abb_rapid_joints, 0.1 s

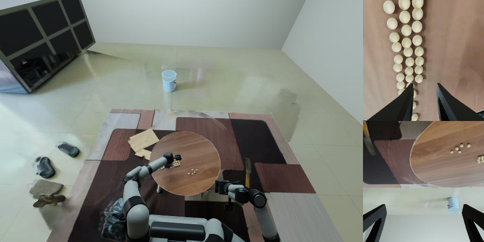R joints 49 77 111 -141 19 -68 -90, 278 -256 335, 57 -2 -82, 1 100 -2, 89. L joints -50 21 -61 -79 -2 64 -54, 505 107 60, 4 -2 -100, -92 -38 -3, 26. Camera -82 5 1218, 69 1 -72, 6 -100 4
T_ROB_R: MoveAbsJ [49.3,76.6,111.4,-141.3,18.8,-67.9,-89.6], vmax, fine, tool0;
T_ROB_R: g_MoveTo 89.2;
T_ROB_L: MoveAbsJ [-50.4,21.4,-60.7,-79.2,-2.4,63.8,-54.4], vmax, fine, tool0;
T_ROB_L: g_MoveTo 26.3;

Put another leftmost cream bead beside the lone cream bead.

T_ROB_R: g_MoveTo 89.0;
T_ROB_L: MoveAbsJ [-50.9,26.5,-61.2,-80.6,-1.6,60.9,-55.7], vmax, fine, tool0;
T_ROB_L: g_MoveTo 27.8;
